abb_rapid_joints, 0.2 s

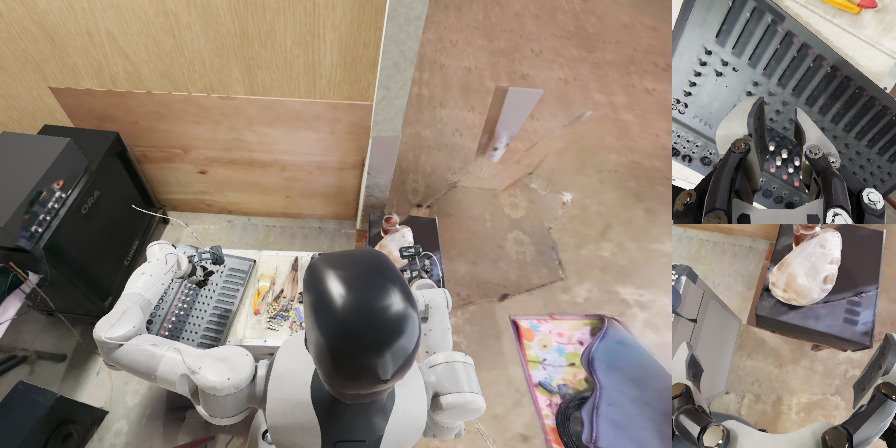R joints -100 -78 94 -126 -78 -3 64, 458 -248 238, 81 10 -58, 13 -99 1, 126. L joints 31 -22 -6 -68 51 -57 -11, 436 448 175, 19 -35 -92, -92 -40 -3, 20. Camera -177 42 1410, 57 -3 -82, -1 -100 3
T_ROB_R: MoveAbsJ [-99.7,-77.6,93.9,-126.0,-77.8,-3.4,64.0], vmax, fine, tool0;
T_ROB_R: g_MoveTo 126.2;
T_ROB_L: MoveAbsJ [31.4,-22.2,-6.4,-67.7,50.9,-56.8,-11.2], vmax, fine, tool0;
T_ROB_L: g_MoveTo 20.2;

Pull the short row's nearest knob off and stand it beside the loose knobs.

T_ROB_L: MoveAbsJ [14.3,-23.6,24.4,-66.8,81.8,-54.3,5.2], vmax, fine, tool0;
T_ROB_L: g_MoveTo 19.0;
